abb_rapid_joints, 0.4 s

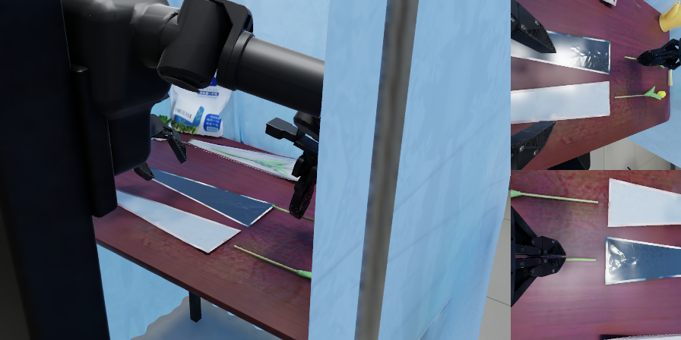R joints -56 -65 84 -122 -15 46 46, 349 -199 57, -1 26 -97, 100 4 0, 4. L joints 21 28 -8 -133 -31 25 -83, 249 103 91, 0 -63 -77, -100 0 0, 108. Camera -709 -875 831, 70 53 -47, 60 -80 0
T_ROB_R: MoveAbsJ [-55.8,-65.4,84.0,-122.2,-14.6,46.0,46.1], vmax, fine, tool0;
T_ROB_R: g_MoveTo 3.9;
T_ROB_L: MoveAbsJ [20.6,28.5,-8.2,-132.6,-31.1,25.1,-83.4], vmax, fine, tool0;
T_ROB_L: g_MoveTo 108.0;

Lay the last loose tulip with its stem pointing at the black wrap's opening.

T_ROB_R: MoveAbsJ [-52.2,-61.9,84.4,-117.0,-14.9,45.0,41.8], vmax, fine, tool0;
T_ROB_R: g_MoveTo 0.0;
